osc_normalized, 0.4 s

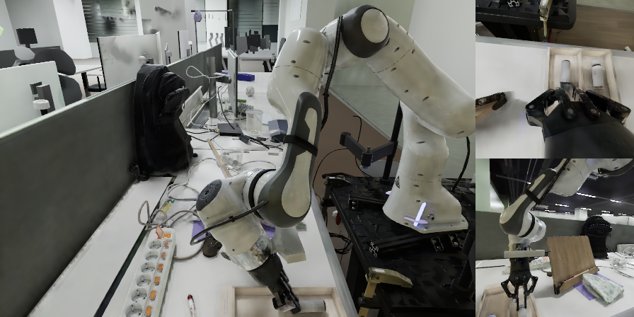R 382 295 25, -54 -2 -84, -6 100 1, 21. Camera 488 801 604, 4 -92 -40, -100 -5 0

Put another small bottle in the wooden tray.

[0.002, 0.000, 0.007, 0.005, 0.003, 0.007, 0.92]
